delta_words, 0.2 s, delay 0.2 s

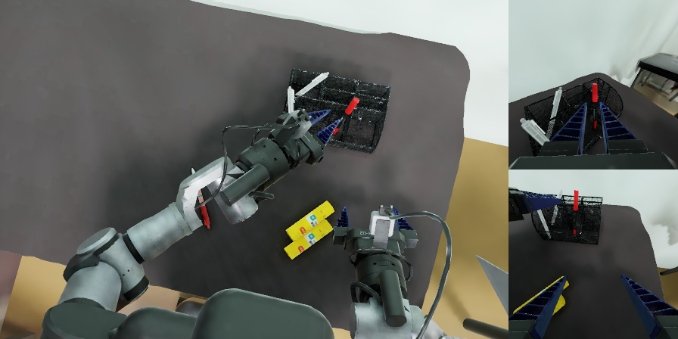R 247 1189 92, 4 61 79, 100 -1 -4, 103. L 161 1146 286, 78 23 59, 62 -13 -77, 28. Camera 1278, 0 99 15, 100 0 0

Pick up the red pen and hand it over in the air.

R up 1 away 1 tipaway 0 L left 37 up 12 near 30 tipnear 11 ccw 5 tipleft 7 open 1
